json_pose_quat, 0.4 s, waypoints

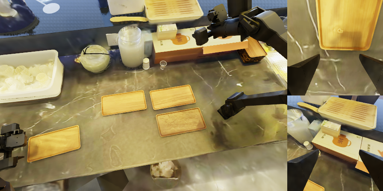R 349 -395 283, 75 -1 -66, 1 -100 3, 86. L 361 573 39, 0 0 -100, -97 23 0, 86. Camera 23 105 732, 37 -21 -91, -51 -86 0
{"right": {"position": [0.349, -0.395, 0.283], "rotation": [0.009, 0.910, 0.011, 0.414], "gripper": 0.086}, "left": {"position": [0.361, 0.573, 0.039], "rotation": [0.001, 0.622, -0.783, 0.001], "gripper": 0.086}}

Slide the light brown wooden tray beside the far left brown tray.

{"right": {"rotation": [0.008, 0.910, 0.012, 0.415]}, "left": {"position": [0.359, 0.576, 0.039], "rotation": [0.001, 0.608, -0.794, 0.001]}}
